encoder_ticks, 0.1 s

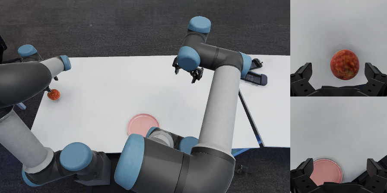R joints -204 -117 115 -90 -91 17, 331 -258 362, 1 -3 -100, -66 -75 1, 85. L joints -164 -72 110 -128 -90 118, 484 522 137, 1 0 -100, -98 21 -1, 85. Camera -193 -31 999, 55 -3 -84, -5 -100 1
-278,715,3361,1028,1012,2243,85,178,1224,3301,592,1022,3386,85

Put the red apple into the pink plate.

-278,715,3361,1028,1012,2243,85,210,1260,3299,561,1022,3465,85
